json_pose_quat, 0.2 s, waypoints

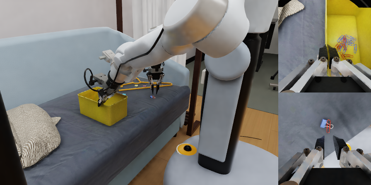R 367 -40 39, 1 0 -100, -70 -72 0, 19. L 430 307 88, 59 -1 -81, -2 -100 0, 3. Camera -156 846 484, 53 -75 -40, -82 -58 0
{"right": {"position": [0.367, -0.040, 0.039], "rotation": [0.001, -0.927, 0.376, -0.002], "gripper": 0.019}, "left": {"position": [0.430, 0.307, 0.088], "rotation": [0.003, 0.951, -0.011, 0.310], "gripper": 0.003}}

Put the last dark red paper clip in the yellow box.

{"right": {"position": [0.369, -0.042, 0.032], "rotation": [0.003, -0.926, 0.378, -0.002], "gripper": 0.018}, "left": {"position": [0.431, 0.308, 0.088], "rotation": [0.001, 0.952, -0.009, 0.305], "gripper": 0.000}}
